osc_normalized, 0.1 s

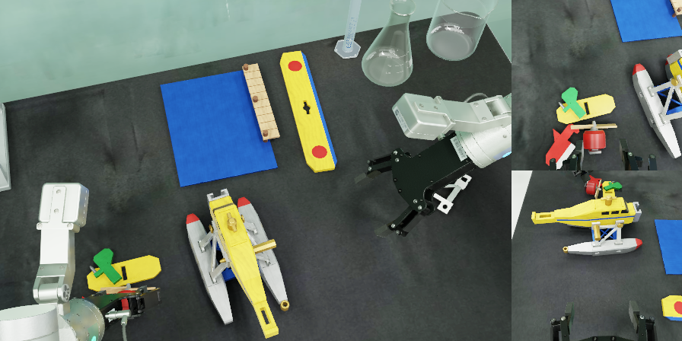R 443 -176 112, 0 73 -68, 100 3 3, 69. L 410 161 68, 49 -23 -84, -17 -97 17, 46. Camera 98 64 821, 51 -12 -85, -23 -97 0

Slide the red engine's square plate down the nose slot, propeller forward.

[0.002, -0.012, 0.003, -0.011, 0.007, -0.003, -1.00, 0.001, 0.006, -0.010, -0.003, -0.008, -0.023, -0.31]
